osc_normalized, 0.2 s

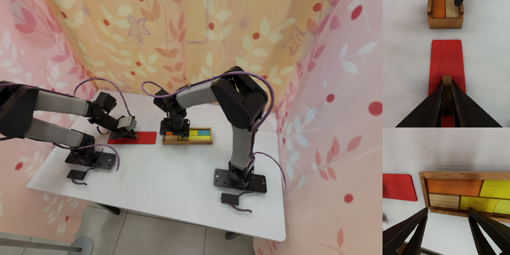R 154 -14 46, 0 17 -99, 16 -97 -17, 70. L 146 179 22, 9 -64 -77, -99 -15 1, 13. Camera -277 -162 707, 60 9 -80, 15 -99 0

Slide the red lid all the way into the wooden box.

[0.024, -0.090, 0.077, 0.007, -0.092, 0.183, -0.57, 0.001, 0.000, 0.014, 0.000, 0.000, 0.000, 0.96]
